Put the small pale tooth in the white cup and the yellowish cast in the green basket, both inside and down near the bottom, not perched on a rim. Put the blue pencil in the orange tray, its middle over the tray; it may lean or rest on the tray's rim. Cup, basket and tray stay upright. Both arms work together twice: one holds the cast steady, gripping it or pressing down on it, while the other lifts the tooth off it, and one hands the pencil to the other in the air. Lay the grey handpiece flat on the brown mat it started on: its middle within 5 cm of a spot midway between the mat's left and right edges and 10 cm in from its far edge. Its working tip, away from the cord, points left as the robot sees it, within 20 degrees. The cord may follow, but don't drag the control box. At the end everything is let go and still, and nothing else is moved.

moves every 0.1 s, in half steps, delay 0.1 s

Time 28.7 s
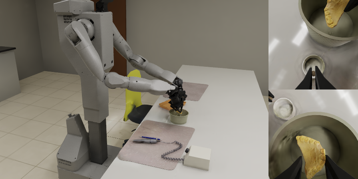C519 R587692685534591524556501417035e462622671 L597696713503572431400499495005e504622798 E500538

R505540502 L504526483
R504534500 L505524485
R504516505500500500514 L502512488500500500514
R508496503499500498510 L499502492500502500508
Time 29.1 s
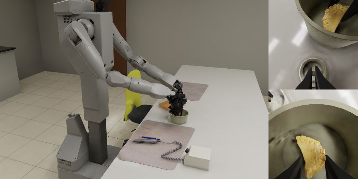C519 R587701685534591523555501417037e465620674 L597702711503572431400499494007e504622793 E500538

R507492501499500498505 L501496497
R506492500 L506494498
R504492500 L502496499
R504492500
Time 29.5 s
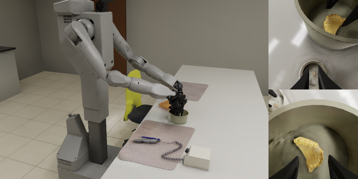C519 R588701685534591523555501417045e465620675 L597702710503572431400499495014e505622792 E500538

R502496499
R502496499
R501496502
R500496500 L499496498
R500496500 L499496498
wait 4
R502496499
hold
hold
hold
R500484500 L501468513
R500472500 L500440526
R498446496 L500416541
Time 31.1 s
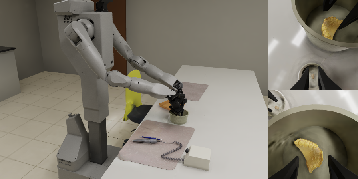C519 R589699686535591524555501417045e465620675 L596698708502572431400500497014e504622794 E500538

R493430488 L505412560
R477430470 L490420549502502499500
R462440459 L474428530502508499500
R433466437 L452448500500514500505
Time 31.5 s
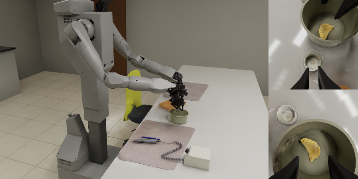C519 R588684685536590524555501417045e460623669 L596682717502573431400501497014e502622808 E500538

R414482421 L440464475500518500505
R397500406498506501500 L428478462501522502507
R390508400500514500500 L424484457503524501505
R387514403501524497500 L431482457502524499507
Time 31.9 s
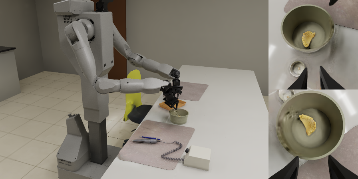C519 R573679671537590523554500416045e445629657 L583675712493573432401500511020e500622813 E500538

R388520410500530494500 L433480456502522499505
R384524417501540491500e370560572 L433480456502522499507
R375526417503548490500e370562620 L432478454500522500506
R365528408505558487500e369558644 L429478453500524500508
